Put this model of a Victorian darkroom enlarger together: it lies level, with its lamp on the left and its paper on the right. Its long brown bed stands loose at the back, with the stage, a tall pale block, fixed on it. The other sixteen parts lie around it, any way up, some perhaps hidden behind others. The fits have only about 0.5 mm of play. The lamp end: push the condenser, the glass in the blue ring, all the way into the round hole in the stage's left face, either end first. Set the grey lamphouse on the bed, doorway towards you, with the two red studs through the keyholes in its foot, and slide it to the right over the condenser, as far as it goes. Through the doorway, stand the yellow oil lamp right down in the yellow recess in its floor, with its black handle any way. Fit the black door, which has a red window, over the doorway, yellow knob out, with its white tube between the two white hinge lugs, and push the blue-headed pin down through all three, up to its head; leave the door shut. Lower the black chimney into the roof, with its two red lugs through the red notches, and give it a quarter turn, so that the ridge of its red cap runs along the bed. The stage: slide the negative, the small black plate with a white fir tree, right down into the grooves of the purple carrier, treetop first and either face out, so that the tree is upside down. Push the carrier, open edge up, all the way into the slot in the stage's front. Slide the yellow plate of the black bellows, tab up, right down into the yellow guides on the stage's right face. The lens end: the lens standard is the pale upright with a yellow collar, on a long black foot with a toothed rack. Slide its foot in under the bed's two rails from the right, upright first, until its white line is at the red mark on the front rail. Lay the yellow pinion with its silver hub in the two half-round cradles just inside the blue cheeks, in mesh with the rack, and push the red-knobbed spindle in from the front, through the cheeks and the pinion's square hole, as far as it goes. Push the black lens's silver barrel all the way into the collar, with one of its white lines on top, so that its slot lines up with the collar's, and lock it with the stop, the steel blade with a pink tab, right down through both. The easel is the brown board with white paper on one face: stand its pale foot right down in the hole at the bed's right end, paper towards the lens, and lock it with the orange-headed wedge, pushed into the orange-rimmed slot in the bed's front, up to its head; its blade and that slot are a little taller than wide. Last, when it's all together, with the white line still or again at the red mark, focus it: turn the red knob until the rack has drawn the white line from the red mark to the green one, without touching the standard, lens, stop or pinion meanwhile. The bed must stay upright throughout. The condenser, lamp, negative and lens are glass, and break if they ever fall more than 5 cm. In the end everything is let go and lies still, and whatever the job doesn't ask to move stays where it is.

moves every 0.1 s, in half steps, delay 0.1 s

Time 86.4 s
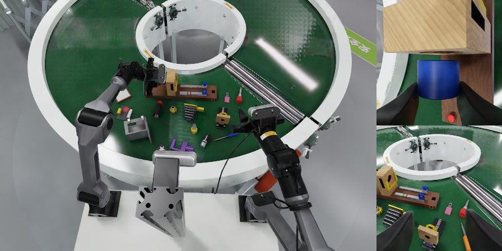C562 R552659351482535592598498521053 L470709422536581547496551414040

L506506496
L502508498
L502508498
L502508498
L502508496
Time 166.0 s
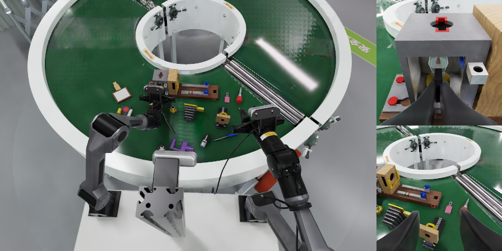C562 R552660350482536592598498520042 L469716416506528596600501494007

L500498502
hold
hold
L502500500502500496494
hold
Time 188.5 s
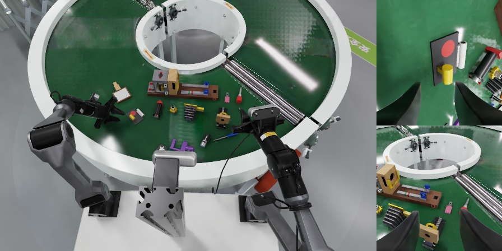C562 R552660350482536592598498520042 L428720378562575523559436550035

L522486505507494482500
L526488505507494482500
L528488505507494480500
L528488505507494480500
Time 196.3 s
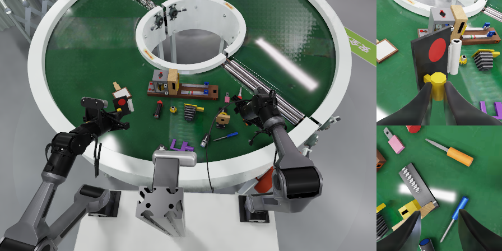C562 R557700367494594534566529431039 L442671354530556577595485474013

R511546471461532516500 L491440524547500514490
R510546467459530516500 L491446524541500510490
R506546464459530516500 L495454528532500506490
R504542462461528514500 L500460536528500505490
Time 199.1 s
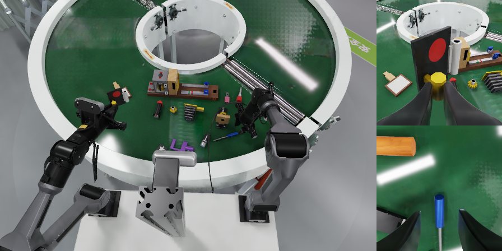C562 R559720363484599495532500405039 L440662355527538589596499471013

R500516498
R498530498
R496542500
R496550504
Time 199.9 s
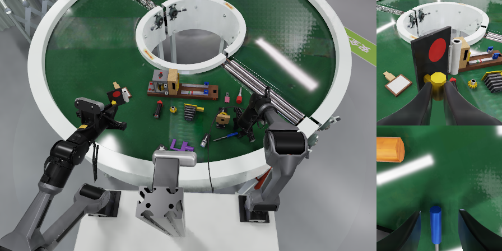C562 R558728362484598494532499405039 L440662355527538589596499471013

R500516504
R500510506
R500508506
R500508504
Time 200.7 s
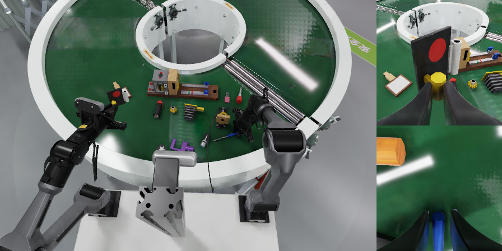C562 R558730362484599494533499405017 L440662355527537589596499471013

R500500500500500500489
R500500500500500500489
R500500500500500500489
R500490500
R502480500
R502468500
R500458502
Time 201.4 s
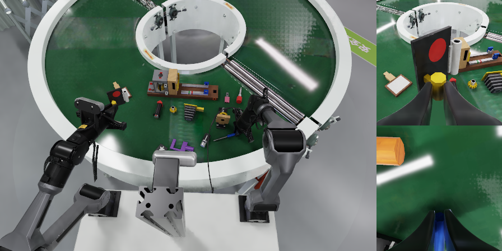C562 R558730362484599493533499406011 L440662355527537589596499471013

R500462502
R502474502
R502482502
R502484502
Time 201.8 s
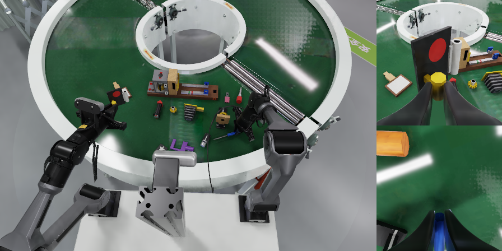C562 R557727362484598493533499406011 L440662355527537589596499471013

R502486502
R502486504
R502488502
R502492502
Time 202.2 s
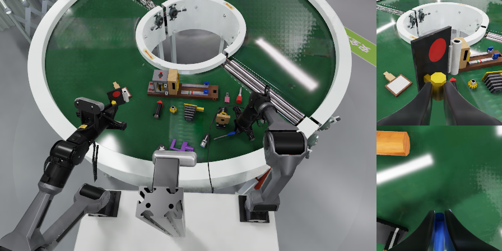C562 R557726362484598493533499406011 L440662355527537589596499471013

hold
hold
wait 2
R506486498504498498490 L506496510500502502490
R514472493506494498490 L513492519500504504490
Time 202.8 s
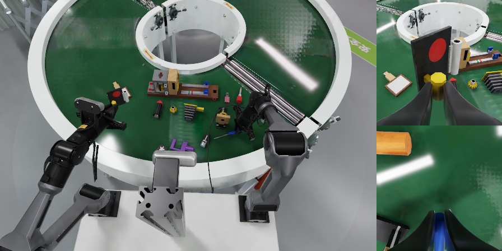C562 R558725362484599494533499406011 L440661356527537589596499471013

R526462497516488493490 L522494537500504510490
R534462500522484491490 L526500549503506514490
R540466504529478485490 L531504563507506518490
R542468508533476482490 L533506570511508520490
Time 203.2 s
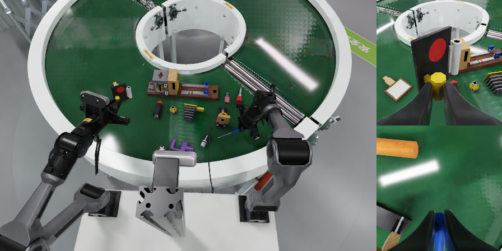C562 R561718362488599502538506408011 L443661361527539588595504468013

R539470512537474480490 L540510574515510519490
R535470516537474480490 L544512576519512519490
R525482515527480485490 L533508553515510513490
R521480517527480485490 L532510549517514513490
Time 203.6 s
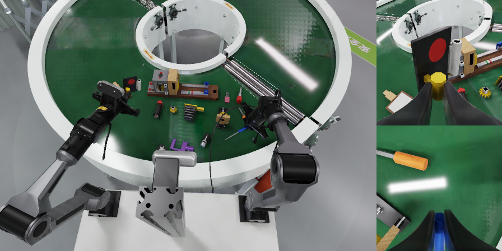C562 R566712362495598518550518416011 L449666374527539588592517464013

R519474517529478483490 L535516554519516513490
R515480517525480485490 L528512545517514511490
R511476520529478485490 L528520543517516511490
R507470520533474482490 L532528543517518511490
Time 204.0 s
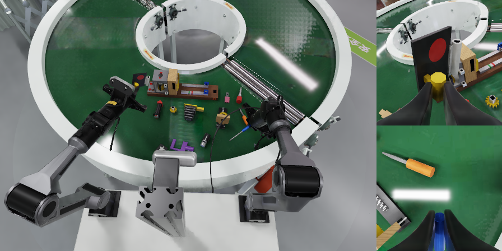C562 R569707362500596529560524423011 L454670382531536588588525459013

R505476522527478485490 L526522533514516509490
R503470524529476483490 L527532529512520505490
R499466524533474482490 L529542529510522504490
R499472524529478485490 L525532519508518502490
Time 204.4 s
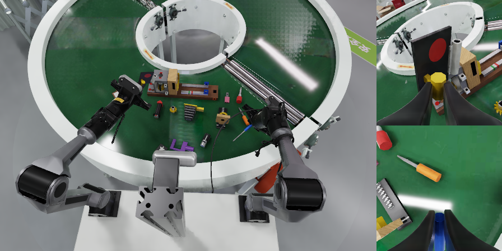C562 R570703361502591541569528433011 L459676390538532587582533452013

R497466524529476483490 L525540515508520498490
R493460522533474480490 L525546517508524496490
R493466524529476483490 L518534509508520496490
R491462524531476482490 L516540505506520492490
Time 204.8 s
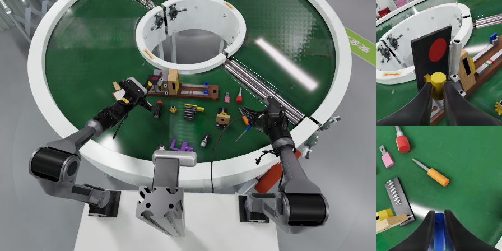C562 R569698360503586552578530445011 L463686395547531582575535444013

R487456525533472480490 L514546507503522488490
R489462525529476483490 L512532503504518490490
R487456525533474482490 L506534500501518486490
R483450523537472480490 L502536502501520480490
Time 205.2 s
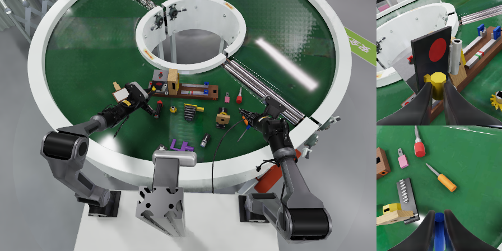C562 R567693360503579561586529458011 L465698398557530576569533435013

R475440519541468476490 L498542502501520474490
R471434517543466476490 L494538504499518470490
R469430516543466476490 L490522506501514470490
R467428514543466476490 L488510511501510470490
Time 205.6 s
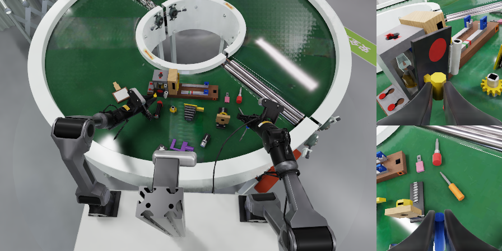C562 R564685357499569572594525477011 L465711399569527568564522426013

R465426512543466476490 L490498510501506476490
R462424510545466476490 L493488512503504480490
R462420506545468476490 L495480514503502486490
R462422504541470480490 L499474512505502488490
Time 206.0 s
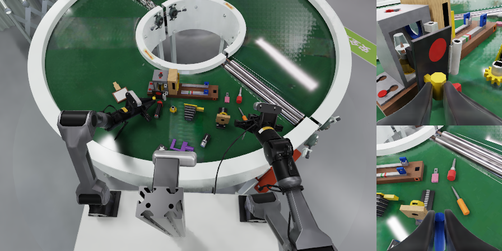C562 R560677354493557582599514499011 L463718401573522564563512423013

R470436509533478484490 L498468508506500490490
R475442513531482486490 L500464506506500490490
R477444515528486491490 L502460506508500490490
R479446517528488493490 L502458506508500490490
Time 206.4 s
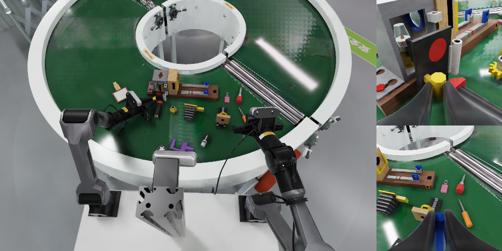C562 R556670351487548587599506512011 L463721402574522563563510423013

R483448519526488493490 L504456504510500490490
R485454523522490495490 L504452502510500490490
R485454523522492495490 L504450504510500490490
R489452523520496499490 L504448506510500490490
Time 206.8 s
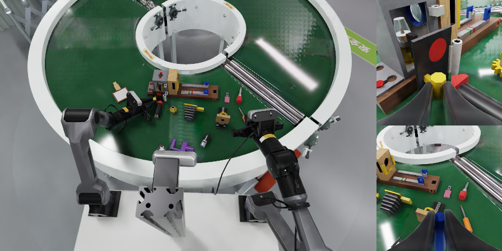C562 R554667349484544588598501518011 L463723403574523563563508423013

R491452520520496499490 L504448506510500490490
R489452521518496499490 L504450506510500492490
R489456523518496499490 L506450504510500492490
R489458525518496501490 L504450502510500492490
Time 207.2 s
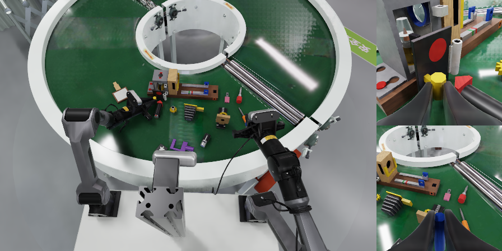C562 R554664347483542589598498519011 L463723404574522563563508423013

R491464528516498501490 L506450500510500492490
R491466528516498501490 L506450500510500492490
R491466530514498501490 L504448500510500492490
R489466531514498501490 L506448498510500492490
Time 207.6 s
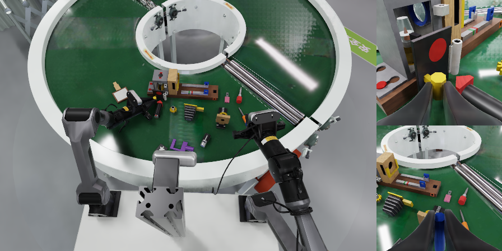C562 R554663347482541589598497520011 L463723405574522563563508423013

R491470528514498501490 L506450498510500492490
R493476522512500503490 L506462498508500494490
R497480514512500503490 L504476496506500494490
R496484508508500502490 L502486496504500494490
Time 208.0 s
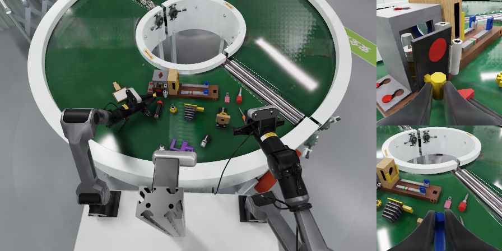C562 R553661350482538591598497521011 L463718405574519564563510423013

R498490504 L502490496
L504488496504502496490
L504488496504502496490
L504488498504502496490
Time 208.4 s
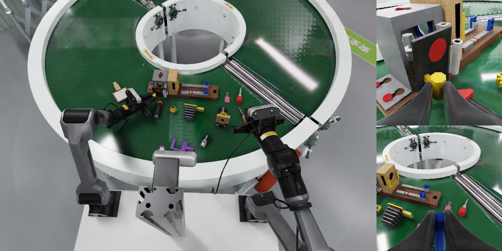C562 R553660350482536592598497521011 L463718405574519565564509424013

L504488498504502496490
L504488498504502496490
L504488498504502496490
L504488498504502496490
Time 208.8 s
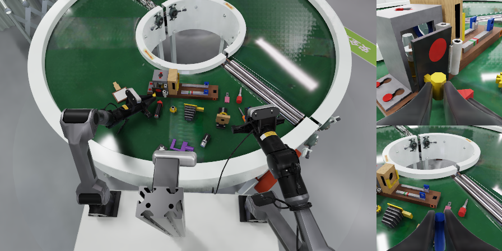C562 R553660350482536592598497521011 L463718405574519565564509424013

L504488498504502496490
L504490498504502496490
L506488500504502496490
L506488502504500494490
L506488502504500494490
L504488500504500496490
L504490498504502496490
L504490498504502496490
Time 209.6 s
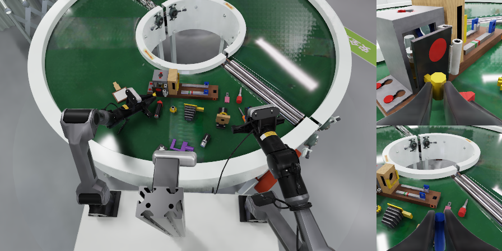C562 R553660350482536592598497521011 L463718405573519566565508425013

L504490498504502496490
L504490498504502496490
L504490498504502496490
L504490498504502496490
L504490498504502496490
L506490498504502496490
L506490498504502496490
L504490498504502496490
L504490498504502496490
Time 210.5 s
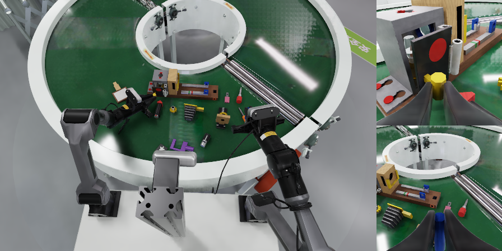C562 R553659350482536592598497521011 L463718405573519566565509425013

L504490498502502496490
L506486496504504494490
L508482496504504492490
L508482496506506492490
L508482496504504492490
L508482496506504492490
L508482496506506492490
L508482496506506492490
L508482496506504492490
L508482496506504492490
L508482496506504492490
L508482496506504492490
L508480496506504492490
L506478496506504492490
L506478496506504492490
L506478496506504492490
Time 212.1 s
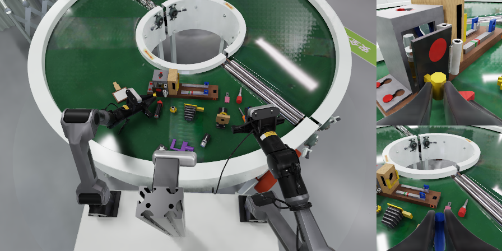C562 R553659350482536592598497521011 L463718405573519566565509425013

L506478496506504492490
L506478498508504492490
L508472498510504492490
L508466496512504489490
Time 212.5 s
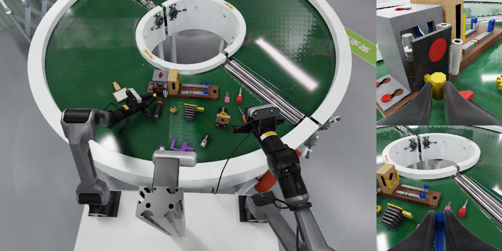C562 R553659350482536592598497521011 L464718405573519565565508424013

L508468496512504489490
L508468496512504489490
L508466496512504489490
L508468496512504489490
L508468496512504489490
L508468496512504489490
L508468496510506490490
L508468496509506488490
L508468496509504488490
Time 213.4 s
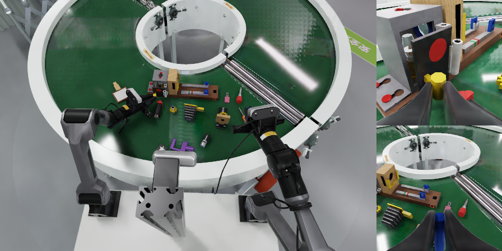C562 R553659350482536592598497521011 L463718405573519565565509424013

L510468496509506488490
L510468496509506488490
L510468496509506488490
L510468496509506488490
L508474498504504492490
L506478500498502494490
L506482502
L504490502
L502496500
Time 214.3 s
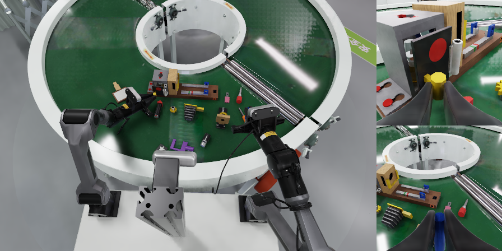C562 R553659350482536592598497521011 L464716405574518565565506425013

hold
hold
L502500506
L505500512498502502490
L503502512
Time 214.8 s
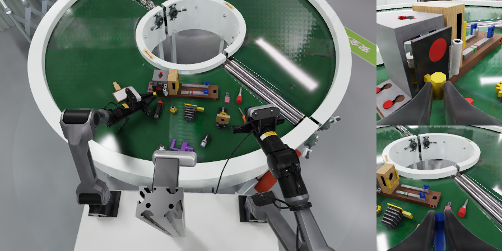C562 R553659350482536592598497521011 L464715406574517565565506424013

L500510506
L500516504496498504490
L498520502496498504490
L498522502496498504490
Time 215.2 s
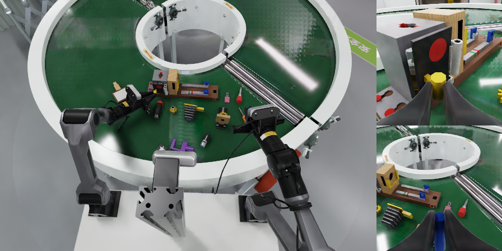C562 R553659350482536592598497521011 L464714407575516564564507423013

L498522504496498504490
L498522504496498504490
L498520504496498504490
L498520502496498504490
L498520502496498504490
L498520502496498504490
L498518502496498504490
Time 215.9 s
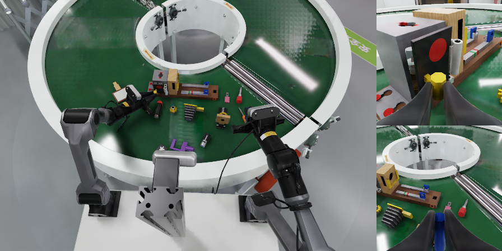C562 R553659350482536592598497521011 L465714407575516564564506423013

L496518502496496504490
L496518502494496504490
L496518502494496506490
L496518502494498506490
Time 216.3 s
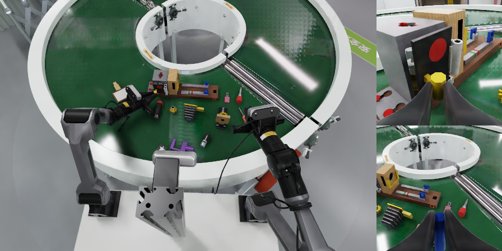C562 R553659350482536592598497521011 L465715407575515564564507423013

L496518502494498506490
L496518502494498506490
L496516502494498506490
L496516502494498506490
L496516502494498504490
L496516502496498506490
L496514500496498504490
L496514500496498504490
L496514500496498504490
L496514500496498504490
L496512500
L496512500
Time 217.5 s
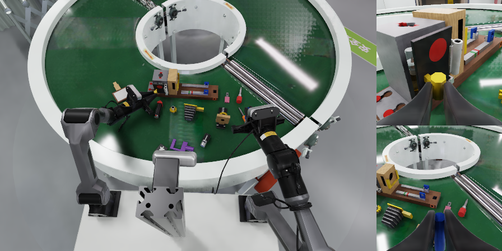C562 R553659350482536592598497521011 L465715407575516564564507423013

L496512500
L496512500
L496512500
L496512500
L496512500
L496512500
L494518500
L494524500
L492528500496496502490
L490534500496496502490
L492532500496496502490
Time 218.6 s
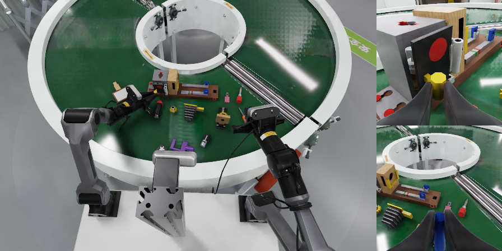C562 R553659350482536592598497521011 L465715407575516564564507424014

L492530498494496502490
L494528498494498502490
L494526496
L494526496494498502490
